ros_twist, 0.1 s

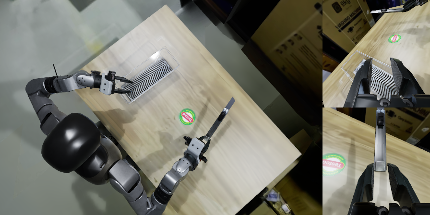R 264 -314 102, 90 -16 -42, -3 -95 30, 21. L 255 39 176, 47 -81 -36, -86 -32 -40, 29. Camera 148 -177 1027, 13 9 -99, 57 -82 0

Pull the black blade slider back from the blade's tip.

right_twist: {linear: {x: 0.039, y: 0.095, z: 0.031}, angular: {x: -0.29, y: -0.02, z: 0.63}}
right_gripper: {position: 0.000}
left_twist: {linear: {x: 0.022, y: -0.030, z: 0.016}, angular: {x: 0.25, y: -0.18, z: -0.21}}
left_gripper: {position: 0.028}
